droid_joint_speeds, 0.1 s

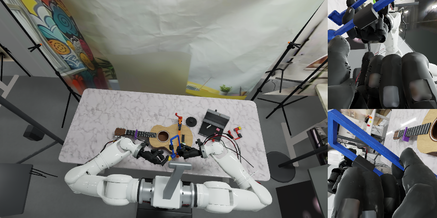R joints -87 -29 65 -119 -146 4 -64, 307 -67 251, 56 53 -64, 61 -78 -11, 6, tips 28 -146 201, 33 -143 182, 12 -122 113, 25 -126 115, 25 -115 98. L joints 78 -25 -50 -122 129 10 67, 240 27 295, 46 -74 -49, -64 -66 40, 35, tips -19 146 192, -7 180 197, -9 130 109, -4 126 98, 9 126 85. Camera -80 13 1416, 50 3 -87, 7 -100 0

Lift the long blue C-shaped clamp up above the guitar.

[0.18, -0.10, -0.08, 0.06, -0.07, 0.00, -0.20, 1.00, 0.000, 0.000, 0.000, 0.000, 0.000, 0.000, 0.000, 0.000, 0.000, 0.000, 0.000, 0.000, 0.000, 0.000, 0.000, 0.00, 0.00, 0.00, 0.00, 0.00, 0.00, 0.00, 0.61, 0.000, 0.000, 0.000, 0.000, 0.000, 0.000, 0.000, 0.000, 0.000, 0.000, 0.000, 0.000, 0.000, 0.000, 0.000]
